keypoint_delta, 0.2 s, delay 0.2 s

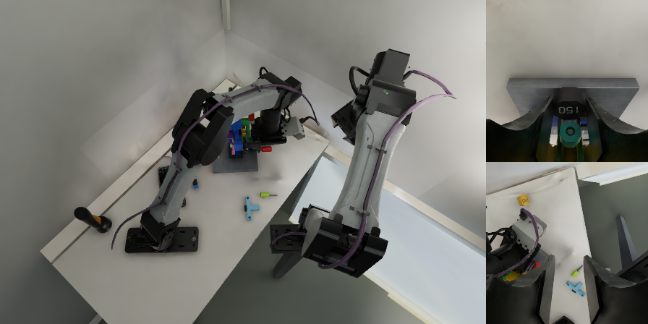R 252 592 405, 19 86 47, 59 29 -76, 32. L 49 799 488, 1 100 -4, 7 -4 -100, 36. Camera 837, 1 88 47, 100 -1 0

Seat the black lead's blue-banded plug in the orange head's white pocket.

R500500500498499504503501497 L500498500501500488499500515
